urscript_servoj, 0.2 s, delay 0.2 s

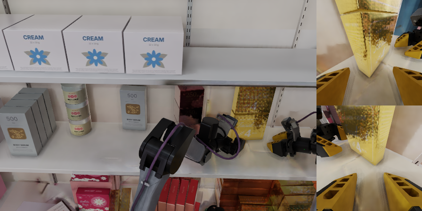R joints -28 120 84 -26 -67 -58, 468 -292 22, 59 74 -34, 77 -63 -4, 52. L joints -33 122 73 37 13 4, 482 -131 39, 68 -70 -20, -72 -69 -2, 86. Camera -348 123 662, 86 3 -51, 4 -100 0
servoj([-0.4827, 2.0882, 1.4602, -0.4537, -1.1754, -1.0101]) # right
rq_move(112) # right
servoj([-0.5692, 2.1228, 1.2735, 0.6435, 0.2263, 0.0690]) # left
rq_move(19) # left

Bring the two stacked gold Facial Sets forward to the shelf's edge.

servoj([-0.5166, 2.0403, 1.4763, -0.5390, -1.1922, -1.0780]) # right
rq_move(114) # right
servoj([-0.5676, 2.1633, 1.2948, 0.7285, 0.2449, 0.0355]) # left
rq_move(16) # left
